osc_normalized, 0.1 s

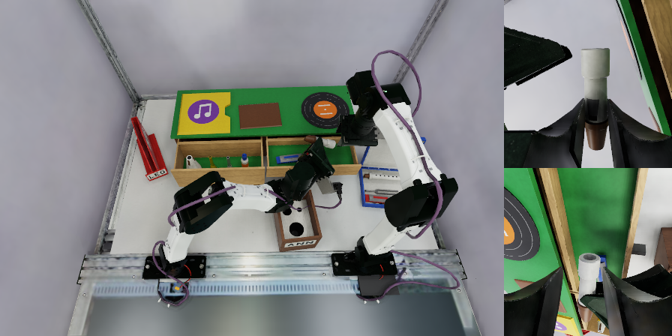R 332 -234 241, 25 -11 -96, -96 7 -25, 42. L 327 -165 219, 78 -62 -7, 19 35 -92, 23. Camera -178 35 956, 50 1 -87, -1 -100 -2

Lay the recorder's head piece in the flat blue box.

[-0.002, -0.002, -0.001, -0.001, 0.008, -0.003, 0.08, 0.000, 0.000, 0.000, 0.000, 0.000, 0.000, 0.74]
